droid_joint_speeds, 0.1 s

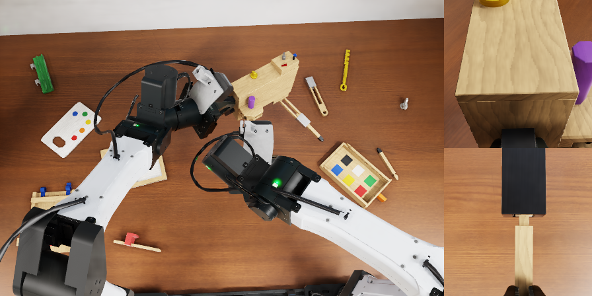R joints 51 85 73 -57 25 48, 264 -43 188, 52 -3 -85, -4 -100 1, 7. L joints -19 97 65 -2 37 22, 405 2 197, 42 -79 -44, -88 -47 2, 14. Camera 27 32 896, 37 -2 -93, -5 -100 0

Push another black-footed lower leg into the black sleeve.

[-0.12, 0.11, 0.11, 0.03, -0.03, -0.13, 1.00, -0.01, 0.00, 0.00, 0.00, -0.03, 0.00, 1.00]
